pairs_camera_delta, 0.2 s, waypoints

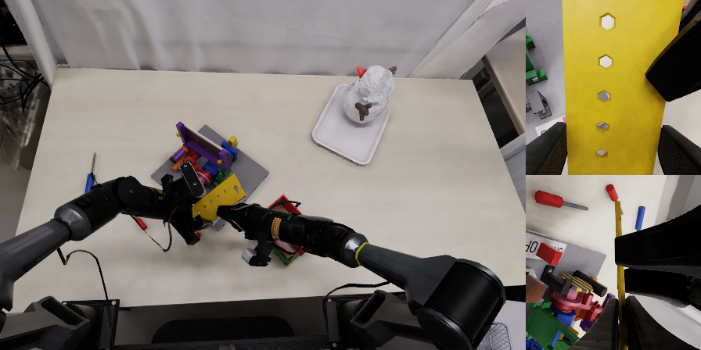R -85 82 720, -84 -14 52, -48 -23 -85, 5. L -140 83 739, 46 21 86, 45 78 -43, 61. Camera 859, 11 -41 -91

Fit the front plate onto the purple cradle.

R: grip=-5 | L: position x=+0 y=+0 z=+0 grip=-41
